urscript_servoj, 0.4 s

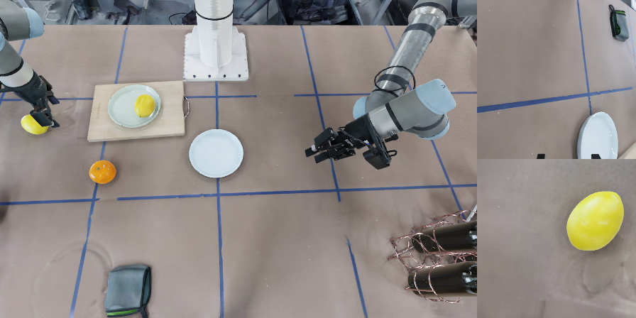R joints 42 -105 116 -66 117 134, 341 -516 99, 0 -1 -100, -98 -22 0, 87. L joints -54 -114 -75 -170 -138 -82, 551 267 169, 8 -67 -73, -9 -74 67, 46. Camera 853 4 825, -42 7 -91, 6 100 5
servoj([0.7417, -1.8262, 2.0195, -1.1552, 2.0463, 2.3353]) # right
rq_move(1) # right
servoj([-0.9392, -1.9857, -1.3012, -2.9613, -2.4013, -1.4398]) # left
rq_move(122) # left

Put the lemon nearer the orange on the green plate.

servoj([0.8591, -1.9312, 1.9295, -1.0045, 2.1222, 2.5247]) # right
rq_move(0) # right
